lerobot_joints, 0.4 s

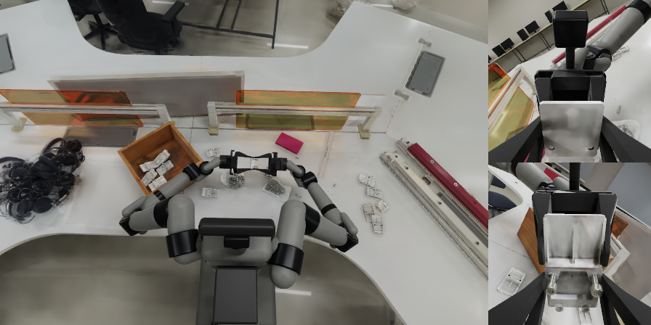R joints 1 56 -16 -115 33 -40 -62, 378 -65 237, -1 100 4, 87 -1 50, 44. L joints -12 52 -35 -126 15 -20 -43, 365 -50 260, 1 -100 -7, -87 2 -50, 44. Camera -163 -9 1229, 48 -1 -88, 2 -100 2
{"right_j1.pos": 0.9, "right_j2.pos": 56.5, "right_j3.pos": -16.3, "right_j4.pos": -114.9, "right_j5.pos": 32.9, "right_j6.pos": -39.5, "right_j7.pos": -62.0, "right_grip.pos": 49, "left_j1.pos": -12.1, "left_j2.pos": 51.7, "left_j3.pos": -34.6, "left_j4.pos": -126.2, "left_j5.pos": 15.3, "left_j6.pos": -20.0, "left_j7.pos": -42.6, "left_grip.pos": 49}

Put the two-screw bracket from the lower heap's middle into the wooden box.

{"right_j1.pos": 0.9, "right_j2.pos": 56.5, "right_j3.pos": -16.3, "right_j4.pos": -114.9, "right_j5.pos": 32.9, "right_j6.pos": -39.5, "right_j7.pos": -61.2, "right_grip.pos": 69, "left_j1.pos": -12.2, "left_j2.pos": 51.7, "left_j3.pos": -34.6, "left_j4.pos": -126.1, "left_j5.pos": 15.3, "left_j6.pos": -20.0, "left_j7.pos": -42.6, "left_grip.pos": 0}
